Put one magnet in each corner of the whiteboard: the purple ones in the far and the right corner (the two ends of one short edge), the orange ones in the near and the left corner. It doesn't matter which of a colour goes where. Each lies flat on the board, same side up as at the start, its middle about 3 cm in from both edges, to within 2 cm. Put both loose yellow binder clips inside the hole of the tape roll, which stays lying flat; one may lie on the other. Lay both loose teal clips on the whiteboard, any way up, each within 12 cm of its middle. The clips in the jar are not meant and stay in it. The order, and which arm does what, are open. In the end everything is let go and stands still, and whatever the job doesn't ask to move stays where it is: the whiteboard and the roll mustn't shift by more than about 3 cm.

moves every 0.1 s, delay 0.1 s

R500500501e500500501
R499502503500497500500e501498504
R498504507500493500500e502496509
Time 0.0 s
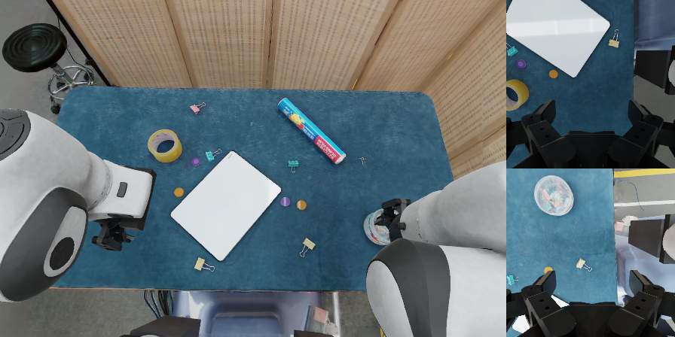C569 R564641261500600496491496401085e553554146 L441640277500600500490500401085e428555159

R496507513500487500500e503493515
R493512518500482501500e505490523
R491517523499478501500e506487532
R489522528498474501500e507484541
R487526532497470501500e507483549
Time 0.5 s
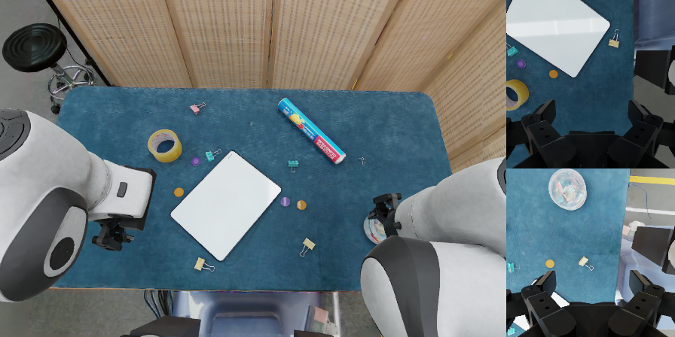C569 R562643265501600499508499400085e554553149 L441640277500600500490500401085e428555159

R485529536497467501500e506483556
R483532539497464501500e506484561
R481535540497462501500e504486564
R479539541497460501500e503488567
R478542541498458501500e501491569
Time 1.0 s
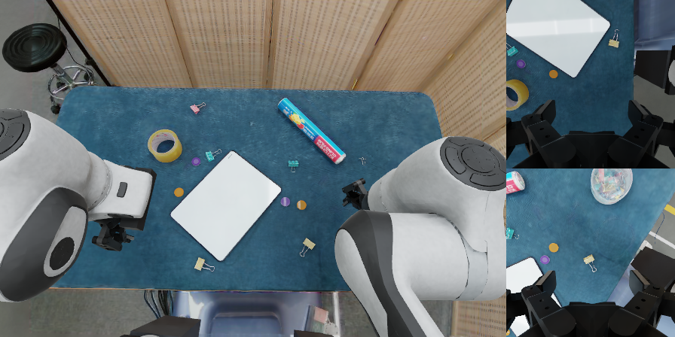C569 R557652277501600500549499413085e556549164 L441640277500600500490500401085e428555159

R476545540498457501500e499495570
R474548538498456501500e497498571
R473551536498456500500e495502571
R472553534498456500500e493506571
R471555532498456500500e491509570
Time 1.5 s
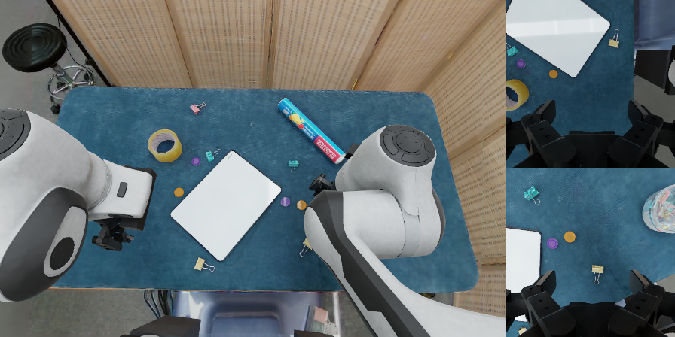C569 R549667289500600500587500451085e556547184 L441640277500600500490500401085e428555159

R471556530498456500500e489513568
R471556527498457500500e488516566
R472556524498459500500e487518562
R473555521499461500500e486520558
R476553518499463500500e485522554
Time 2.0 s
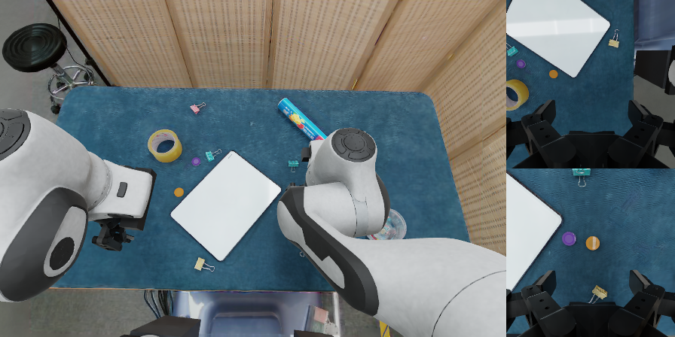C569 R539684298500600500600500504085e553551205 L441640277500600500490500401085e428555159

R479551515499465500500e485522549
R482547512499468500500e486522544
R484543511499472500500e487522539
R486539509500476500500e488520534
R488533508500480500500e489518528
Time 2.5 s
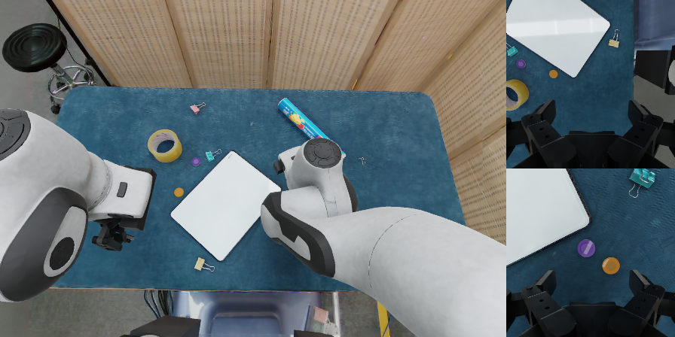C569 R531700301500600500590500544085e549557219 L441640277500600500490500401085e428555159

R490527506500484500500e490515523
R494520505499489499500e493512517
R497514504499493499500e495509512
R499509504500496499500
R500507504
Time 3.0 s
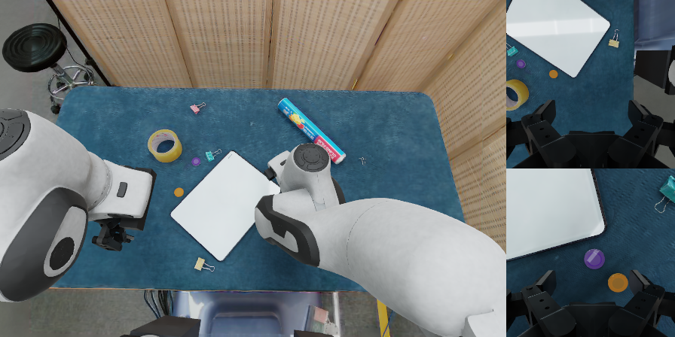C569 R528706302500600500582500557085e547560224 L441640277500600500490500401085e428555159

R501507503
R501507503
R501507503
R501506503
R501504502
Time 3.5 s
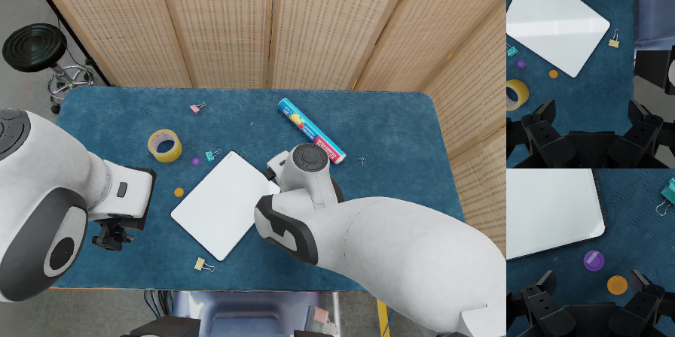C569 R528707302500600500581500558085e546561225 L441640277500600500490500401085e428555159

R501502501
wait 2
R500498499
R500498499
R500498499
R500498499
R500498499
R500498499
R500498499
R500498499
R500498499
R500498499
R500498499
R500498499
R500498499
R500498499
R500498499
hold
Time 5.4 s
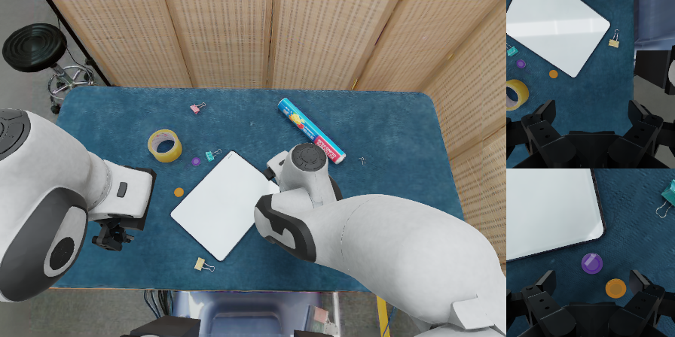C569 R528709303500600500581499559085e546562226 L441639277500600500490500401085e428555159

hold
R500500498
R500500497
R500501497
R498504501499495500462
R496506505499491500462
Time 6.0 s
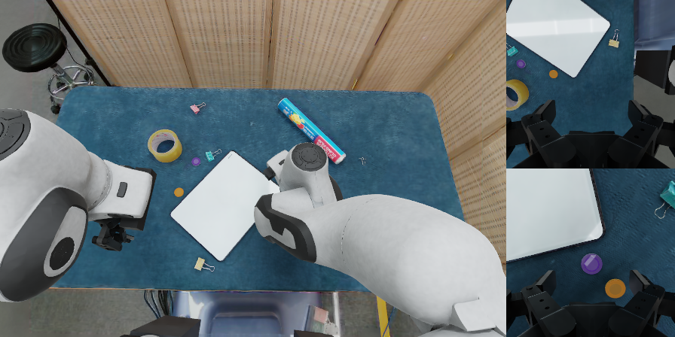C569 R528708303500600501581499559085e546562226 L441639277500600500490500401085e428555159

R496506506499491500462
R496510506499493501477
R496513506499495501492
R497516506499496501500
R497519506499497501500
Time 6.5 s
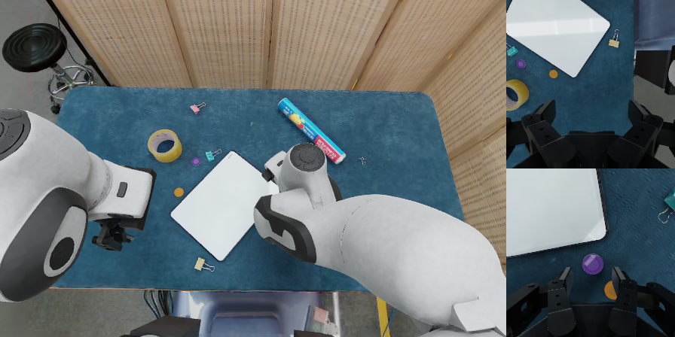C569 R528708303501600501577499564047e546562226 L441639277500600500490500401085e428555159

R497520506
R497519507
R497518508
R497516508
R497515508
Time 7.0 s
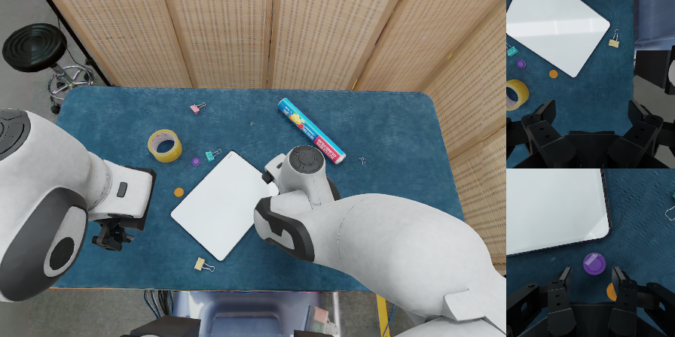C569 R528711302501600500577499564047e545563228 L441639277500600500490500401085e428555159

R497514509
R497513509
R497512509
R497512509
R497511509
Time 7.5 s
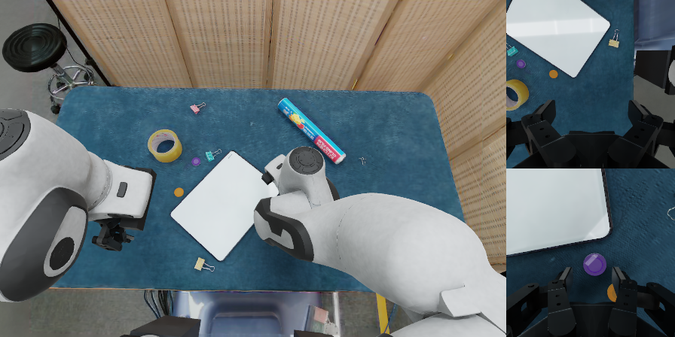C569 R528712302501600500577499564047e545563228 L441639277500600500490500401085e428555159

R497511508
R498509507
R499505505
R500501502
R500498500
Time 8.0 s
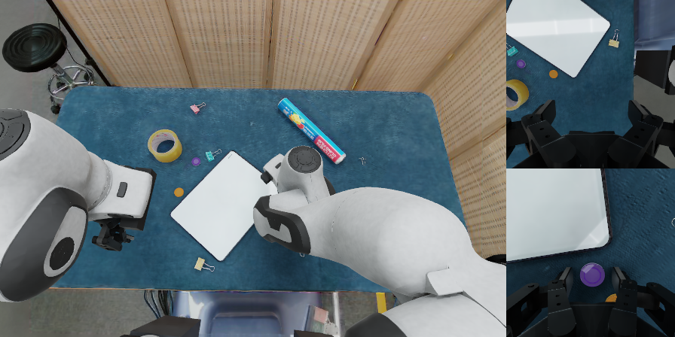C569 R528715304500600500575500566047e545566232 L441639277500600500490500401085e428555159

R500496499
R499496498
R500496497
R500496497
R500496497
R500496497
R500496497
R500496497
R500497497
R501498497
R501499496
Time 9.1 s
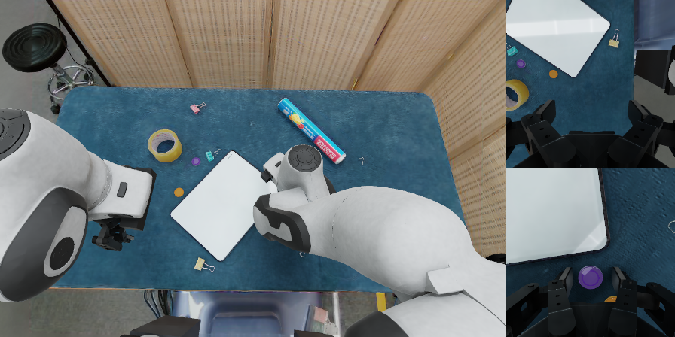C569 R527715305500600501575500566047e545566232 L441639277500600500490500401085e428555159

R501500496
R501500496
R500500498
hold
hold
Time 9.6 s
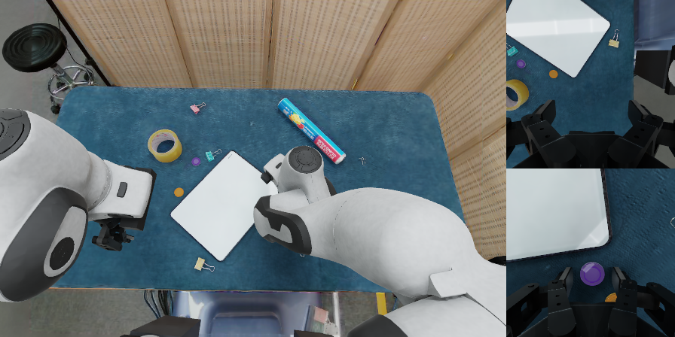C569 R528715304500600500575500566047e545566231 L441639277500600500490500401085e428555159

hold
R500500501500500500460
R500500501500500500460
R500499501500500500460
R500499501500500500468
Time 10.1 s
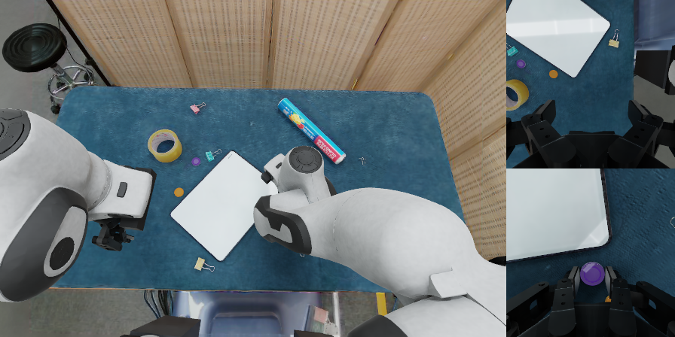C569 R528714304500600500576500565030e545565231 L441639277500600500490500401085e428555159

R496486503500500500472
R492473506500500500472
R487470511500508500472
R482472515500516500490
R479482517500522500490
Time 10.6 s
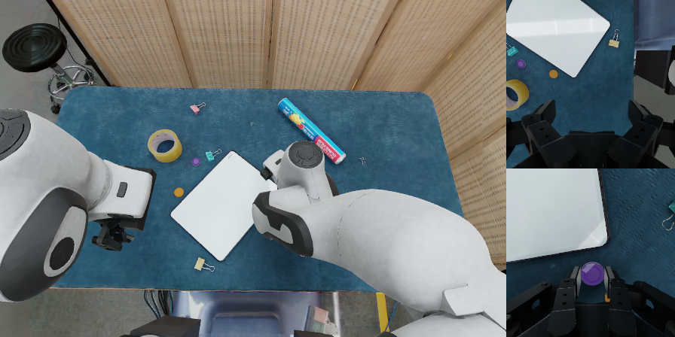C569 R526709305500600500578500563028e545563228 L441639277500600500490500401085e428555159

R479492519500525499490
R481502520500526499490
R483509521500526499490
R488512519500520499490
R493519518500513498490
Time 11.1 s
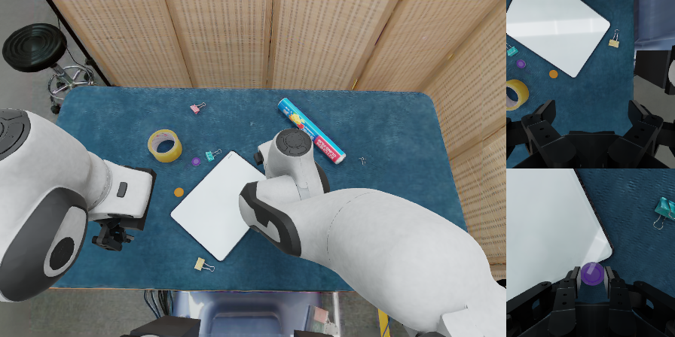C569 R518703309498600500593501538028e543562226 L441639277500600500490500401085e428555159

R496523517499508498490
R497524516499505498490
R497523516500504498490
R497522515500504499490
R496521515501503499490
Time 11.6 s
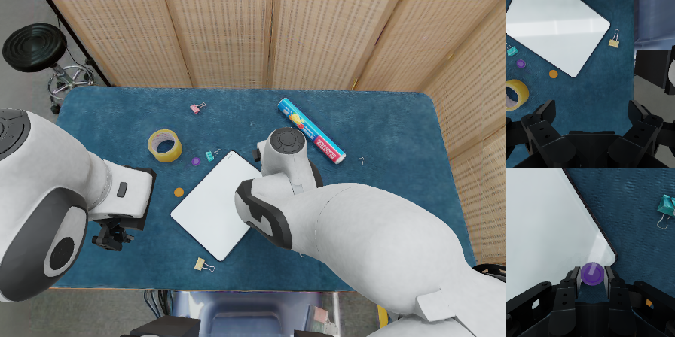C569 R517706310499600499595501530028e541565229 L441639277500600500490500401085e428555159

R497519514501503499490
R497519514501502499490
R498517514
R498515514
R498513514502502499490
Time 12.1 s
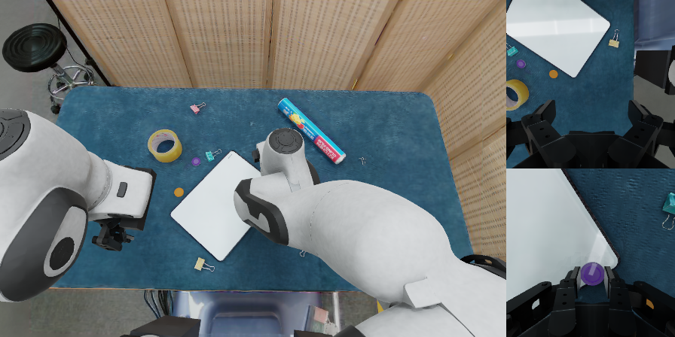C569 R516709310499600498596501529028e540566231 L441639277500600500490500401085e428555159

R498512513502502499490
R498512513502502499490
R499511511
R499509508
R500506505
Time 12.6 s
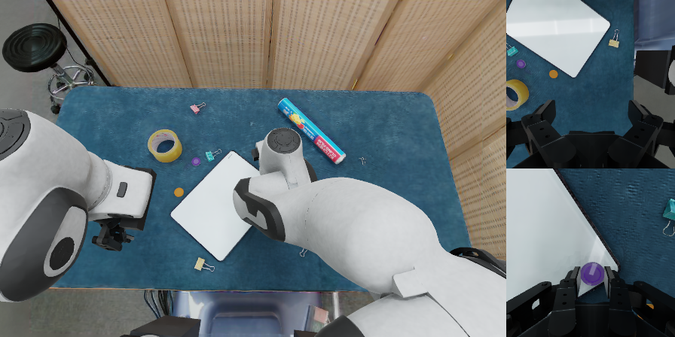C569 R516711313499600500596501528028e539568232 L441639277500600500490500401085e428555159

R500501502
R501498500
R501496499
R501496498
R501497498
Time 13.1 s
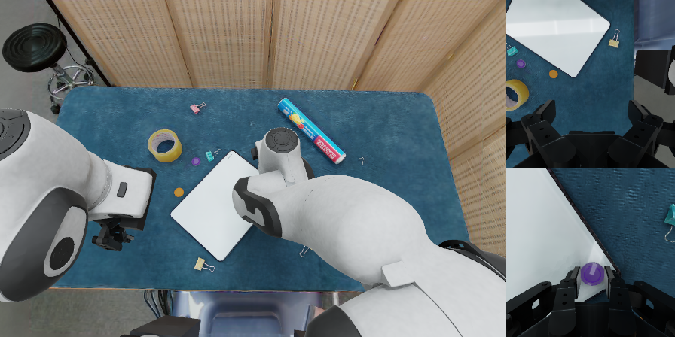C569 R516713315500600500596500527028e538570234 L441639277500600500490500401085e428555159

R501497498
R501497498
R501497498
R501497498
R501497498
R501497498
R501497497
R501497497
R502498496
R502499496
R502500496
R502501497
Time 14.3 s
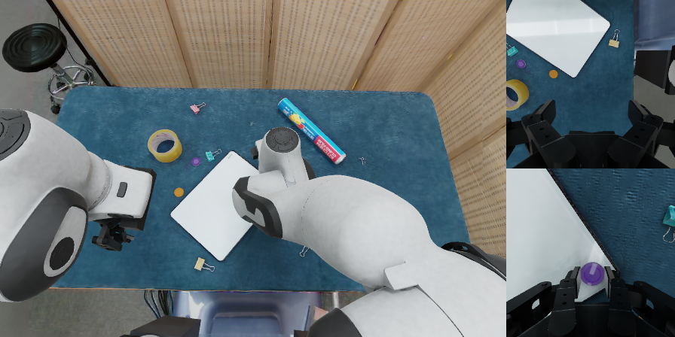C569 R516712314500600500596500527028e538569234 L441639277500600500490500401085e428555159

R501500498
hold
hold
hold
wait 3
R500500501500500500523
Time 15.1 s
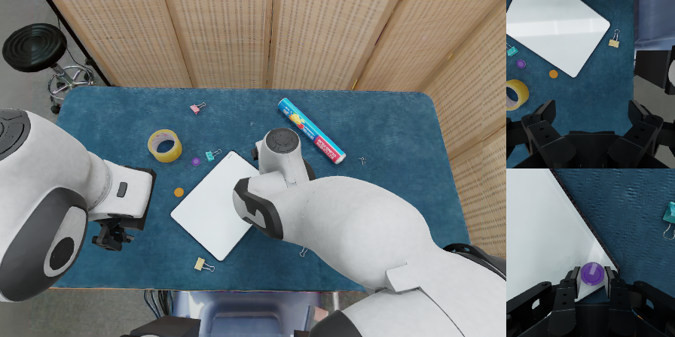C569 R516712314500600500596500528028e538569233 L441639277500600500490500401085e428555159

R500500501500500500523
R500500501500500500523
R500499501500500500517
R504486505500500500505
R507473509
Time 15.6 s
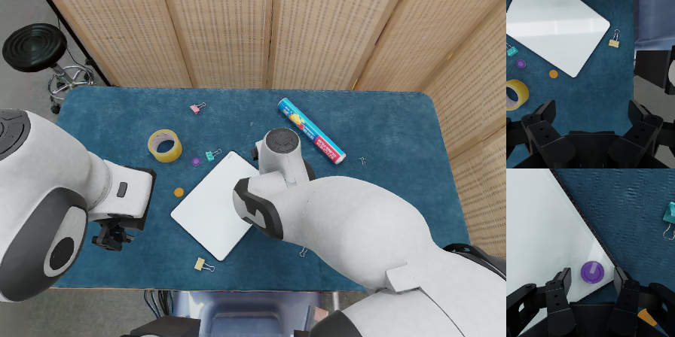C569 R516712314500600500596500528051e539569233 L441639277500600500490500401085e428555159

R513470517500505500500
R518472525500509500500
R521482530501512500500
R522492533500513500500
R521500534500514501500
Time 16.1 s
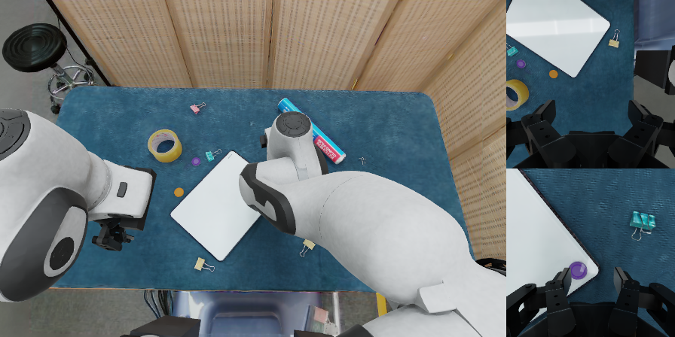C569 R522702319501600500598499520051e541566230 L441639277500600500490500401085e428555159

R519505535500514501500
R511509529500510501500
R508514529499510502500
R506516527499510502500
R505516527499510502500
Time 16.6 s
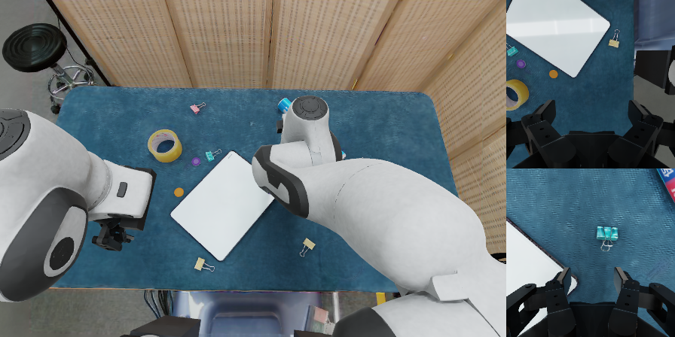C569 R531699326502600501600498506051e543567232 L441639277500600500490500401085e428555159

R502515523499507502500
R500514522499506503500
R499514520500506503500
R499513519500506503500
R499513519500506503500
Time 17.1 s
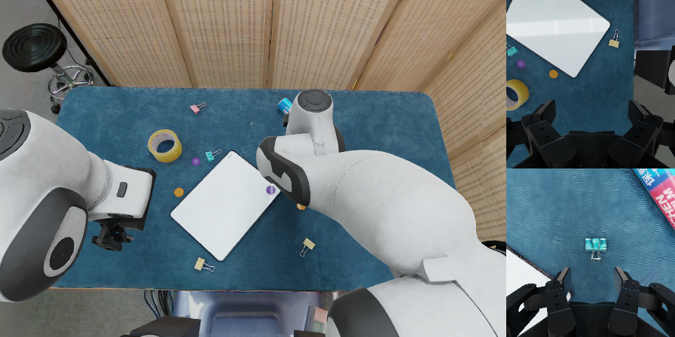C569 R534700331503600500600497499051e544570236 L441639277500600500490500401085e428555159

R499513518499506503500
R499513518499506503500
R499513518499505503500
R497513516500504503500
R495513514500503503500
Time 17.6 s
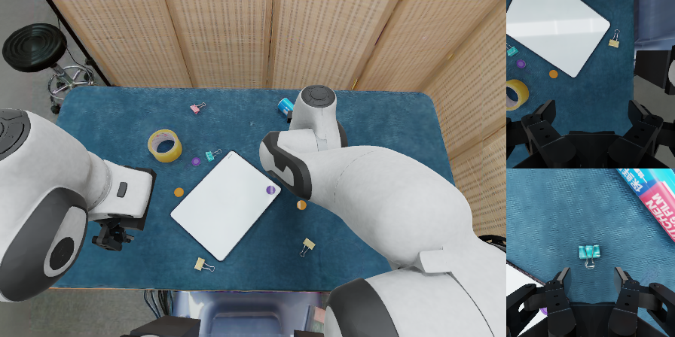C569 R537701334503600500600497494051e544571237 L441639277500600500490500401085e428555159

R494512512500502503500
R493512511500502503500
R493511510500502503500
R493511510500502503500
R494511509
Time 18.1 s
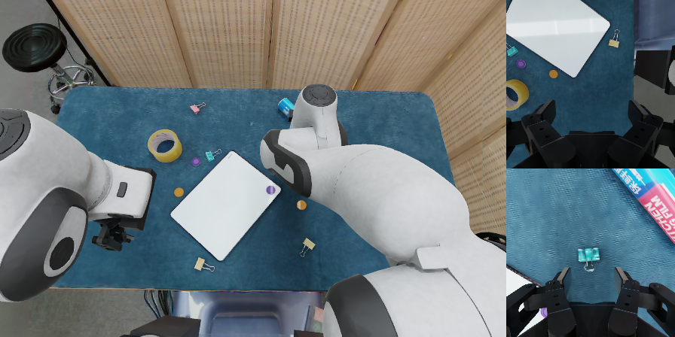C569 R536702335502600500600498492051e544572238 L441639277500600500490500401085e428555159

R495508508
R497505505
R498501502
R499498500
R500496498
